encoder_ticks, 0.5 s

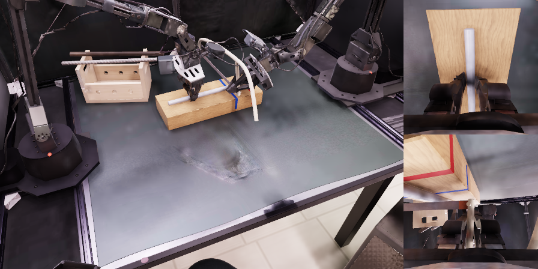R joints -3 4 54 6 -33 2, 42 -38 91, 11 90 -43, -99 16 7, 1. L joints 13 13 18 -1 50 10, 90 65 63, 0 -14 -99, 100 2 0, 13. Camera -619 305 596, 68 -26 -68, -36 -93 -1
2012,2096,2667,2120,1673,2066,1,2194,2192,2249,2038,2622,2157,13

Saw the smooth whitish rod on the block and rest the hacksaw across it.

2077,2108,2661,2228,1655,2010,0,2200,2196,2247,2035,2616,2159,0
